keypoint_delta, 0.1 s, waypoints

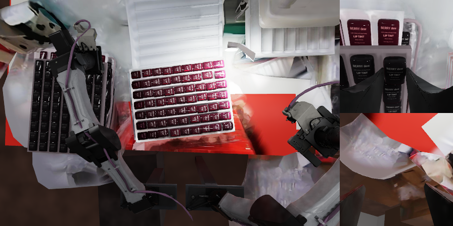R 393 658 -68, -1 100 -2, 69 2 73, 87. L -335 815 214, 4 93 38, 100 -2 -4, 30. Camera 939, -6 100 4, 100 6 0

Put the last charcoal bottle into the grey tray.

R501500500497501497502501504 L496498500492500500504499500
